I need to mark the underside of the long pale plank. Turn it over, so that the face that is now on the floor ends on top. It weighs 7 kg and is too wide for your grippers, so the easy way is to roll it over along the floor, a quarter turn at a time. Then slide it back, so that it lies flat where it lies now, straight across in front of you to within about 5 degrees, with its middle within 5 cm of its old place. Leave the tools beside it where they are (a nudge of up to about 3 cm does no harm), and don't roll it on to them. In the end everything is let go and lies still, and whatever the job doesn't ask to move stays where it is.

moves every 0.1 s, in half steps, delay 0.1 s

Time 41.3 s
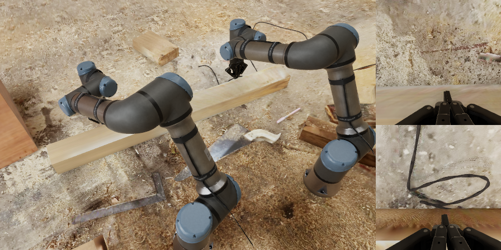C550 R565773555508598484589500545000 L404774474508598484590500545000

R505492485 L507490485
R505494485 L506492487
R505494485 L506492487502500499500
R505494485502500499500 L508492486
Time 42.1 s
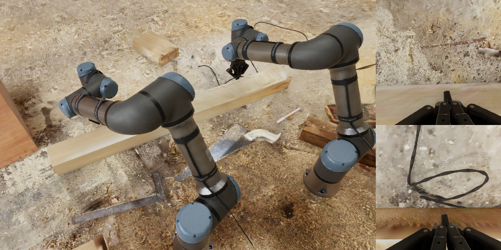C550 R566772553507599486589500545000 L405772472508599486590499545000

R505494483 L506492487
R505494485 L506492487
R502498489 L505494490
R500502494 L502498495
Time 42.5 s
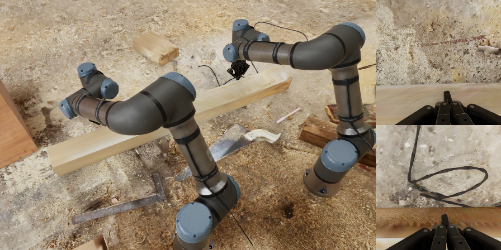C550 R567771552507599487589500545000 L405772471507599486590500545000

R499506496 L501502497
R498508501497500499500 L498506501
R495512504 L497508503497500499500
R496514506495500498500 L496512508
R495512504 L498510505
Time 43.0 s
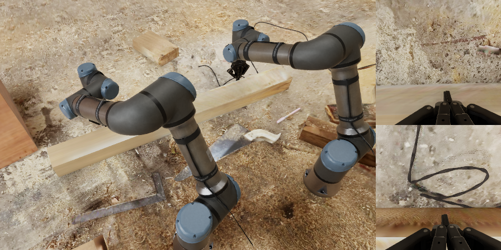C550 R566772552507599486589500545000 L405772471507599486589500545000

R496508501 L500508504
R498506501 L501506504
R498502501
hold
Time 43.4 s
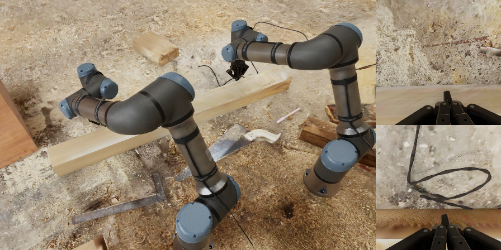C550 R566773552508598485589500545000 L405773472507599485589500545000

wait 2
R498508505 L500510504496500500500
R495518510497500497500 L495520510495500498500
R496534512 L495534510492500496500
R495546510492500496500 L495546510492500496500
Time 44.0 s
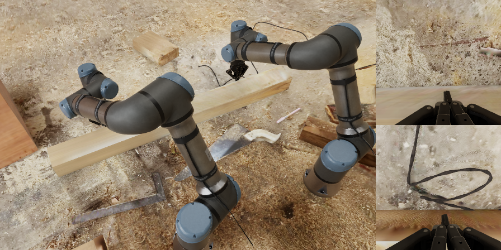C550 R566774553508598484589500545000 L405775473508598484589500545000

R496540508495500498500 L496538508494500496500
R498528505 L497528503
R499516503 L499516503
R501508502 L498508501
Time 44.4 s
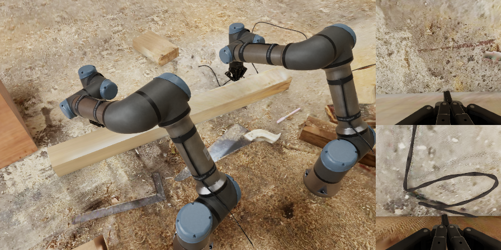C550 R565779554509598482589500545000 L404779473509598481590500545000

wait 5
R502496495 L502496495
R504494492 L504492492
R505492490 L505492490
R505490490 L504488488
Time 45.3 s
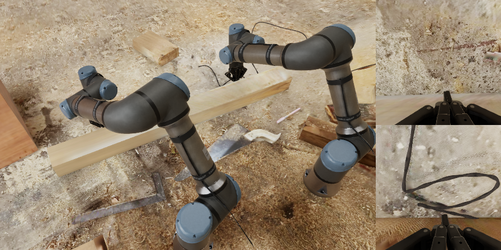C550 R566779554509598481589500545000 L405780473510598481590500545000

R505490490 L505488490
R503490490 L503488490
R503490490 L503490490
R503490490 L503490490
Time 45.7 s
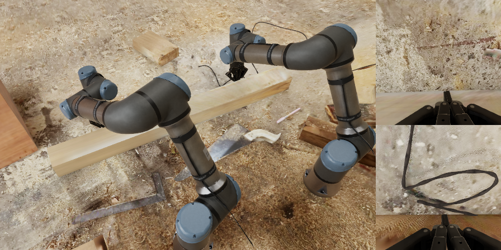C550 R566778553509598482589500545000 L405778472510598481590499545000

R502490489 L503490490
R502492489 L503490490
R502492489 L503490490
R502492489 L505490490
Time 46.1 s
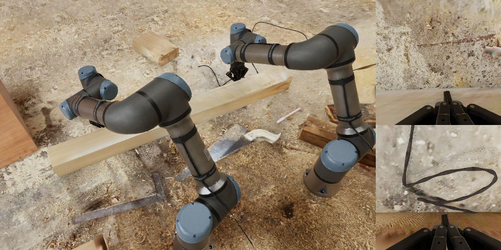C550 R566778552509598482589500545000 L405778471510598481590499545000

R504492488 L504488488
R504490488 L504488488
R504490488 L504488488
R503490486 L504490488
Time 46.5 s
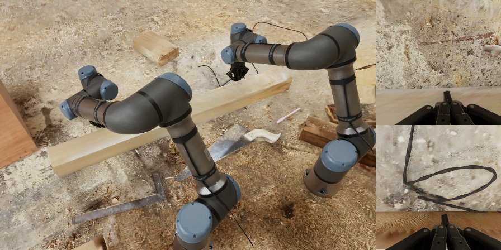C550 R567777551509598482589500545000 L406777471510598482590499545000

R503492486 L506490487
R505492485 L506490487
R505492485 L506490487501500502500
R505492485 L506490487
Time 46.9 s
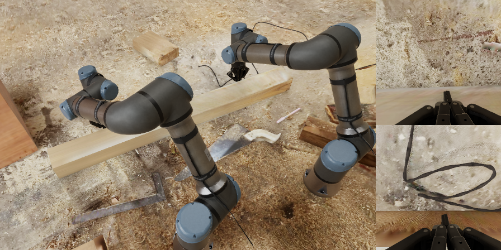C550 R567776550509598482589500545000 L406776470510598482590499545000

R505492485 L505490485
R505492485500500500500 L505490485
R505492485 L505490485
R505492483 L505490485501500502500
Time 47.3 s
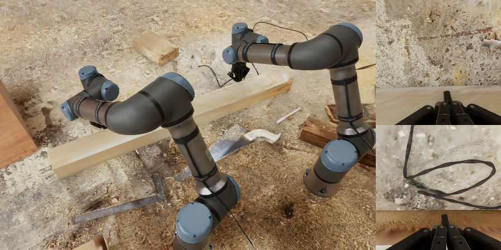C550 R568775549509598482589500545000 L407775469509598482590500544000

R505492483502500499500 L505492485
R505492483 L505492485
R505492485 L505492485503500501500
R505492485 L505492485
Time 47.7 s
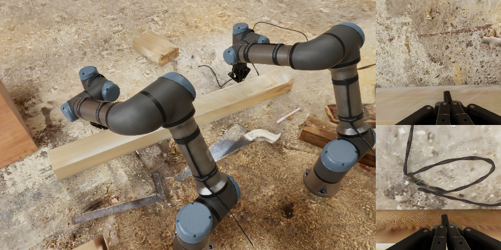C550 R569775548509598483589500545000 L407775467509598483590500544000

R505492485501500502500 L505490485
R505492485 L505490485
R505492485 L505490485
R505492485 L506490487
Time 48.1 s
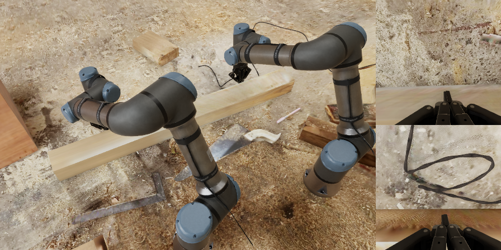C550 R569774547508598484589500545000 L408774466508598484590500544000

R505494485500500500500 L506492487501500502500
R505494485 L506492487
R505494483 L505492485
R505492483502500499500 L505492485
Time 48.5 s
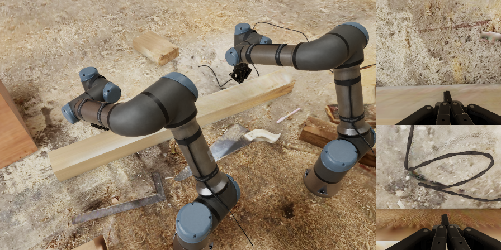C550 R570773546508598484589500545000 L409774465508598484590500544000

R505492483 L505492485503500501500
R505492483 L505492485
R505492485 L505492485
R505494485501500502500 L505492485
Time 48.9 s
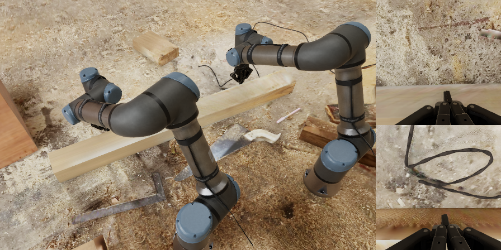C550 R570772544508599485589500545000 L409773464507599485590500544000

R507494485 L505492485
R507494485 L505490485
R507494485 L505490485
R507494485 L505490485501500502500
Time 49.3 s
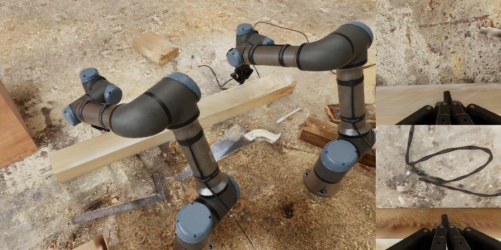C550 R571772543507599486589500545000 L410772463507599486590500544000

R507494485502500499500 L505492485
R506494483 L505492485
R505496485 L504494488
R503498490 L503498490
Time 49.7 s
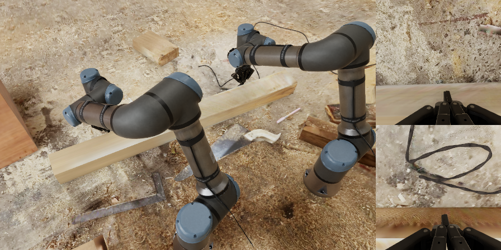C550 R571771542507599487590500545000 L410771462507599486590500544000

R500504494 L500502496
R499506498497500499500 L499504498
R498510501 L496508501497498499500
R497512503 L495510504
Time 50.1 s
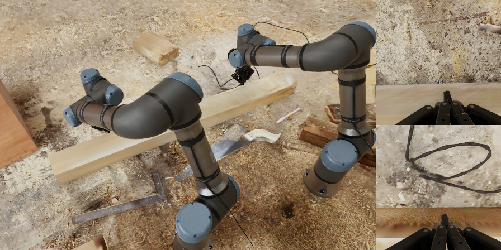C550 R571771542507599487590500545000 L410772462507599486590500544000

R495514508495500498500 L493512511495498498500
R492514514492500496500 L492512514494500496500
R491484516495500498500 L492484518497500499500
R490452519498500501500 L491452521
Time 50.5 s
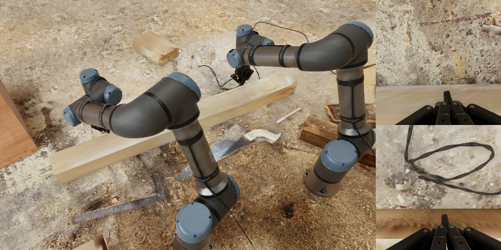C550 R571773543508599485589500545000 L409773463508598484589500545000

R488410519503500501500 L493412522503500503500
R488378519505500502500 L493378522506500504500
R481348501510500505540 L512348515510500505540
R477330479513500506540 L533330507511500507540
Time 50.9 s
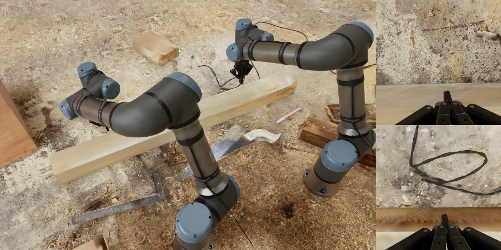C550 R569762546507599486589500545000 L408763465507599486589500545000

R480364473510500505540 L533364503510500505540
R483404477508500504540 L528404500508500504540
R490444485503500503540 L517444500505500502540
R495470491503500501540 L511470500503500501540
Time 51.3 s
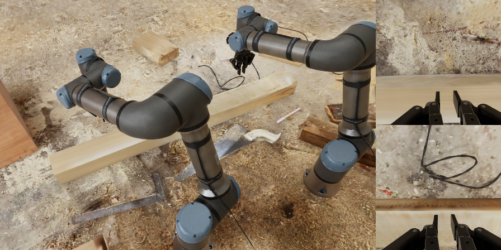C550 R567747543505599489590500545039 L412748466506599489589500545040

R496484495500500500540 L504484500501500502540
R497492497500500500540 L503490501500500500540
R497494499500500500540 L500496500500500500540
R499498498500500500529 L500500500500500500527
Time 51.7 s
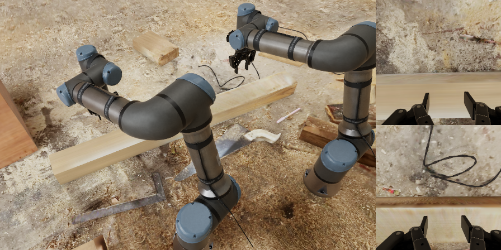C550 R567746542505599490589500545066 L413745466505599490589500545067

R500500500500500500514 L498504501500500500513
R500502500500500500508 L498506501500500500507
L498506501
L498506501
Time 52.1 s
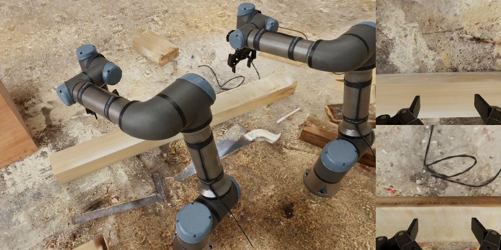C550 R567745542505599490589500545087 L412745466505599490589500545087

L499506498
L499506498
L501504497
hold
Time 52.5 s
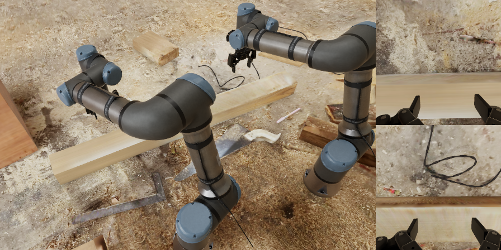C550 R566745542505599490589500545087 L412746466505599490589500545087

hold
hold
hold
R491456476503500501500 L525454493503500503500
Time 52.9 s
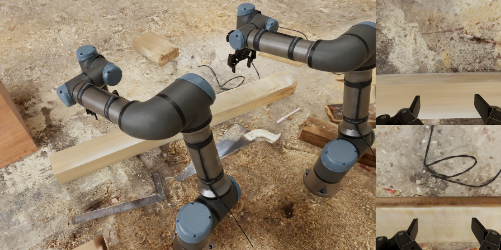C550 R567746542505599490589500545087 L413746466505599490589500545087

R481412449508500504500 L552410485508500504500
R470368424510500505500 L578368480511500507500
R463340407514500508500 L597340475514500508500
R463334405514500508500 L602334475514500508500
R465336404514500508500 L601336473513500506500
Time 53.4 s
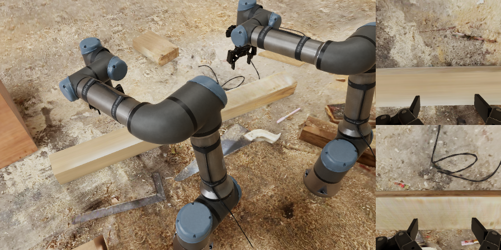C550 R563730533503600494589500545087 L421730463503600494589500545087

R471360421513500506500 L585362477510500505500
R476384434510500505500 L570386483510500505500
R484420457508500504500 L547420489508500504500
R490450472 L530450493
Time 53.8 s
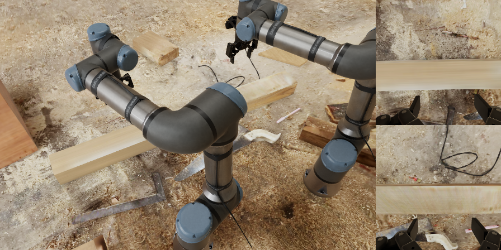C550 R559715524501600499589500545087 L431715460501600498589500545087

R494470485 L518470498
R497482492 L511484500
R499488496 L507490502
R499492498 L505492502
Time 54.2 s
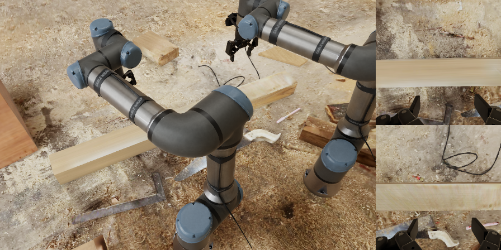C550 R559712522500600500589500545087 L433712460500600500589500545087

R500494500 L503494501
R500496500 L501496502
hold
hold
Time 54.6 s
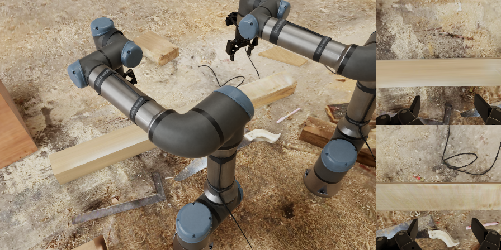C550 R559711522500600500589500545087 L433711460500600500589500545087

hold
hold
hold
hold
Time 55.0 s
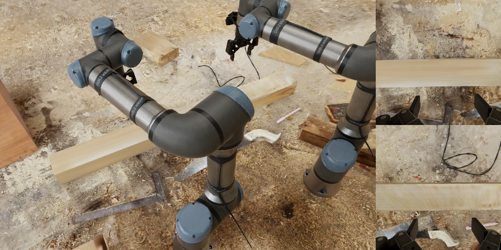C550 R559711522500600500589500545087 L433711460500600500589500545087

hold
hold
hold
hold
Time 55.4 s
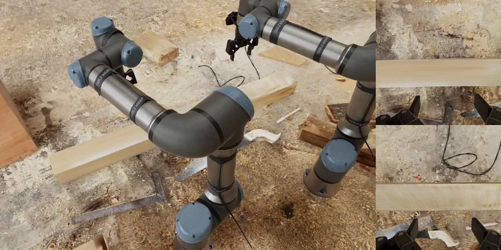C550 R559711522500600500589500545087 L433711460500600500589500545087

hold
hold
hold
hold
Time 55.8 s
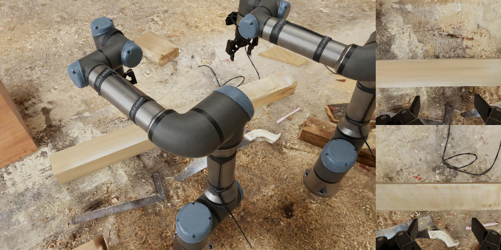C550 R559711522500600500589500545087 L433711460500600500589500545087

done
